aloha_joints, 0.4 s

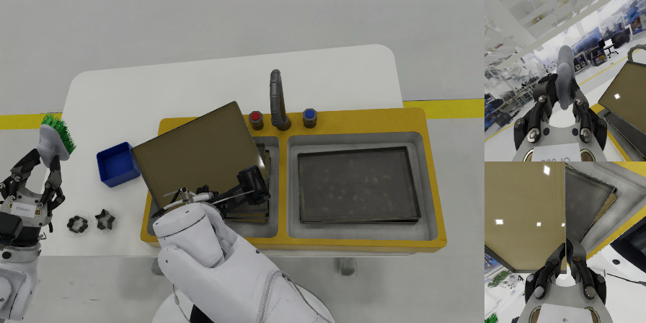R joints -80 -78 40 -102 58 55 -63, 392 -18 152, 56 8 -82, -76 -35 -55, 2. L joints 116 -53 -78 -109 90 19 35, 397 225 372, 85 -36 37, -15 -85 -50, 22. Camera 145 -211 867, 42 17 -89, 4 -98 -17
[2.030, -0.928, -1.357, -1.903, 1.568, 0.323, 0.615, 0.20, -1.392, -1.357, 0.701, -1.786, 1.019, 0.952, -1.094, 0.02]

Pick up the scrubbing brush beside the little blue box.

[2.105, -0.892, -1.417, -1.974, 1.374, 0.199, 0.585, 0.00, -1.149, -1.216, 0.740, -1.701, 1.966, 0.924, -1.529, 0.00]
